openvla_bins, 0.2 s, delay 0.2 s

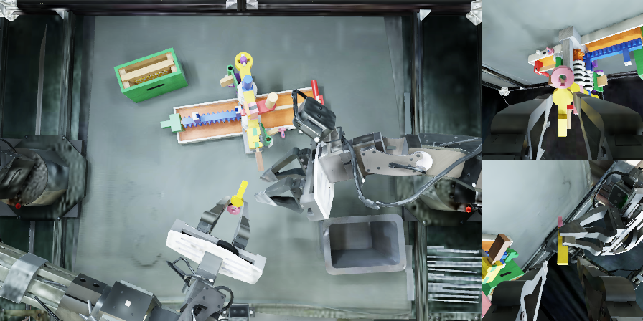R 37 43 473, -85 21 49, -28 60 -75, 36. L -10 78 510, 28 -60 75, -92 -39 4, 22. Camera 717, 0 -7 -100

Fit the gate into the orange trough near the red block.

125 129 130 128 128 128 140 128 128 128 128 128 128 0
